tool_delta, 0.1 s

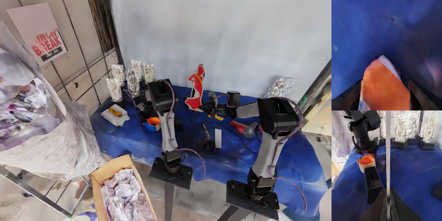R 213 584 688, -90 22 37, 39 1 92, 3. L -134 726 723, -24 95 19, 64 1 77, 55. Camera 765, 0 66 75, 100 0 0

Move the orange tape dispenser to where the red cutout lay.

R500500500500500500497 L534504473500502499459
